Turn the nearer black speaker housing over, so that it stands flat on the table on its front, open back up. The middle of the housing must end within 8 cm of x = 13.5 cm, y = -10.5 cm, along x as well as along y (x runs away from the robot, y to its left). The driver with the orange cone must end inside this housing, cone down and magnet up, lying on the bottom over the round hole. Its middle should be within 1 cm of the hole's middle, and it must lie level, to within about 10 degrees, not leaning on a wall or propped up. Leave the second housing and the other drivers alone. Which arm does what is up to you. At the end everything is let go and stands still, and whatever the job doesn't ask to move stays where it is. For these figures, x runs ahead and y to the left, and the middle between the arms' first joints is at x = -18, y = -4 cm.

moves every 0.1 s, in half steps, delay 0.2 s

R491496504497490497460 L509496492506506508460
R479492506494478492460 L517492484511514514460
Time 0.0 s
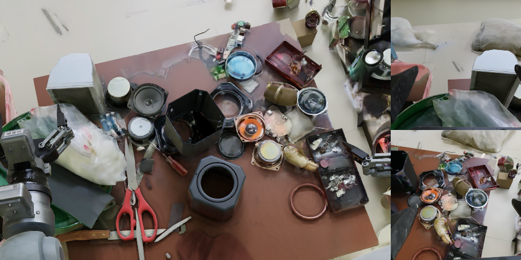C570 R569703329452556567582501558102e629650193 L423704340481526595598499520101e461698181

R473486513493470488460 L528500475511518520460e450470444
R471486514491466487478e585460608 L529496471514520523463e445466444
R470484516491466487490e585444621 L536498469514524523475
R471490512490464485500 L532500468516524523486
R471490512490464485500 L530498469516522523500
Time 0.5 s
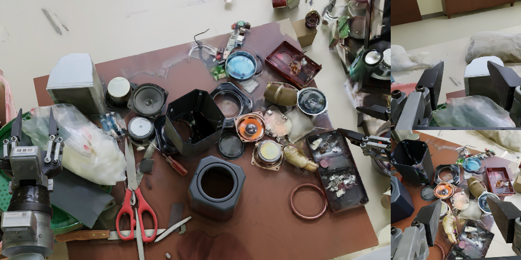C570 R562700331443564551566499575053e643645211 L429700335492511599599513506044e453692172

R472486517491466487500 L528500469514520525500
R472484517491466487500e532426632 L527496471515522525500
R472486519491466487500e523416636 L526496470516522523500
R473490515492464485500 L524498469515520525500
R473490515489466486500 L527498471515522525500
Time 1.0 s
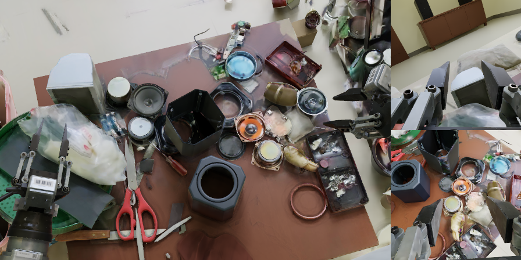C570 R553697333439575524538501593051e654631244 L438697327513494599593536490036e446686165

R470488516491466487500 L529500473516522523500
R472486519494466486500 L526500474516520523500
R472490511496466484500 L531502474516522523500
R471494506498466485500 L533502474517522526500
R471500498499464483500 L532506476517522526500
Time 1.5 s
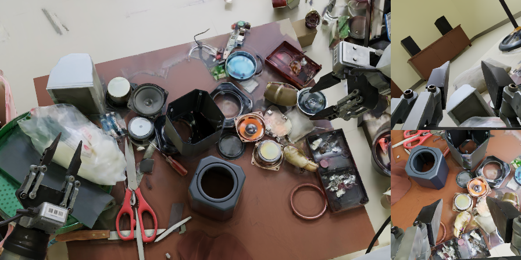C570 R545695334446584498506507600051e651614275 L446695320536484592579558480036e437682165

R473504494501464482500 L532506476516522523500
R473510484505466483500 L548516464515528527500e277340593
R473514478507466483500 L555524456516530530500e349378595
R473518465509466482500 L548526458516528530500e415424577
R473520459509466482500 L542522471515524525500
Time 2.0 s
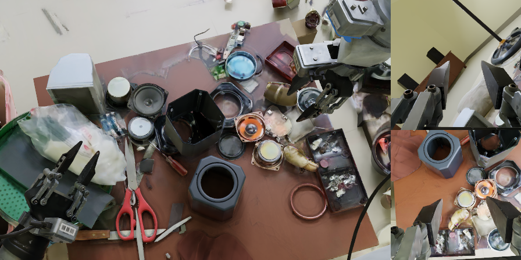C570 R538695333462591485475506597051e638602296 L456693314556479580560578479036e407664175

R474522455511466483500 L542516477516524523500
R476524455513466483500e436452548 L540514478516522523500
R477526451511466483500e426448547 L538514478518522524500
R478522456514466481500 L540514476518522524500
R476524460513466483500 L540514478518522524500
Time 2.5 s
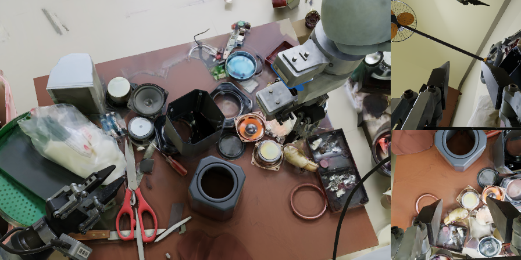C570 R531701323482597486448503585051e623593310 L468698306577484561534592482036e395655189

R474526455511464484500 L540510478519522522500
R473534459510464486500e393462539 L542510479519522522500e487486531
R470540462510464488500e385464535 L542510479518520524500e484480535
R487524480505478491500 L525504486511512514500
R487524486501482496500 L515500492504508507500
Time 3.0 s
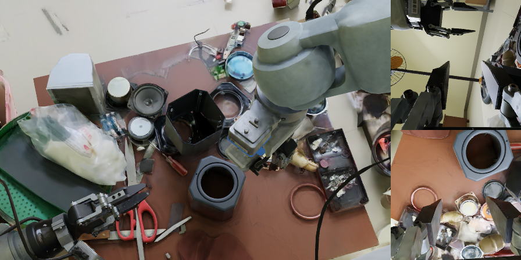C570 R523708313499600495424503565051e601584320 L478702300590494542509599494036e394655195

R484530489502480499500 L514506489504508507500
R483532487501480498500e436488511 L515502492507508506500e489484522
R486524490501484498500e438480505 L512502493505506506500e487480523
R494512500502492499500 L506502495503504505500
R496510501502494499500
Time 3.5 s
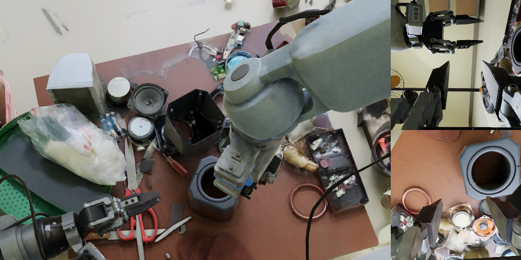C570 R519715309503600497413504550051e585582324 L483703297594499535501600499036e392652199

R492512500500492500500
R492514498500492500500e469490499 Le492486514
R494514500500494500500e467486499 Le491482516
R496510501500494500500
R493510502500494500500
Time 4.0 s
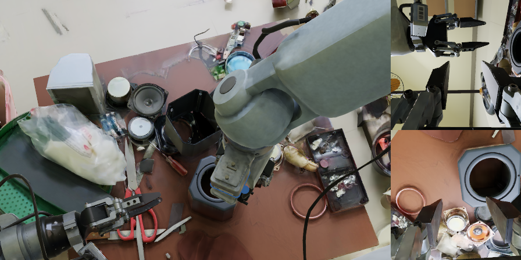C570 R517718308504600498410504544051e578580325 L483703297594500534499600500036e390650201

R494510500
R498508501
R499504502e488492497 Le494488513
Re488490497 Le495488511
hold
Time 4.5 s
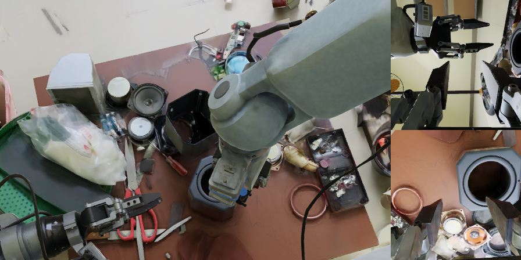C570 R517720308504600498409504541051e574580325 L483703297594500534500600500036e390649202

hold
hold
hold
R498522499500498500500
R499544498
R502560492500496500500
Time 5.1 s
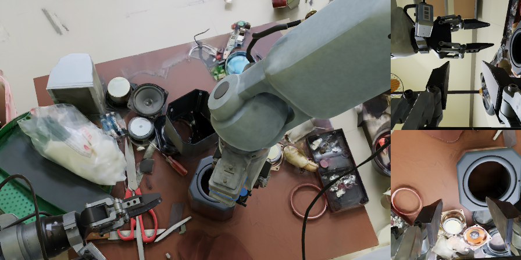C570 R516721308504600498409504540051e573580325 L483703297594500534499600500036e389648203

R504564493
R506552493
R505538497
R500532500
R502532499
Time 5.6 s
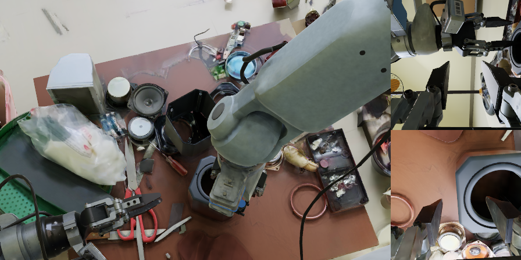C570 R516734307503600499408504538051e567588329 L483703297594500534499600500036e389648203

R502520499501498498460
R502508501501498498460
R500502500500500500461
R502500499498500499479
R502500499498500499483
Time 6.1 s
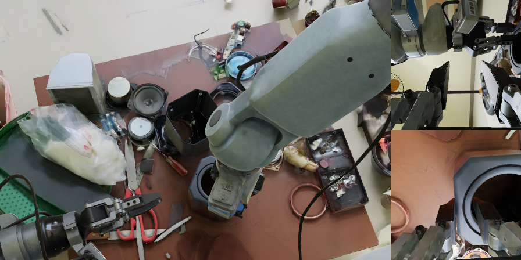C570 R516738307504600499407504538020e565592330 L483703297594500534499600500036e389648203

R502502499500500500483
R502502499500500500483
R501468498499498504490
R501434498500498506490
R495436503502492521490
R492456498500488535490
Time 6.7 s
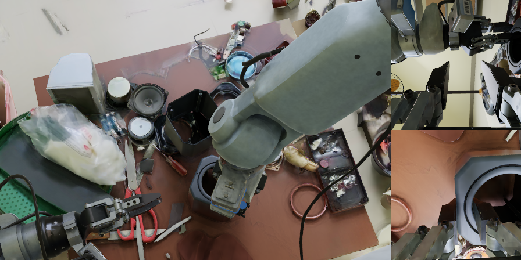C570 R517735307503600498407503537018e569590329 L483703297594500534499600500036e389648203

R502470492500488535490
R500474492500488535490
R498476493499488537490
R501476496499488537490
R499476496500488535490
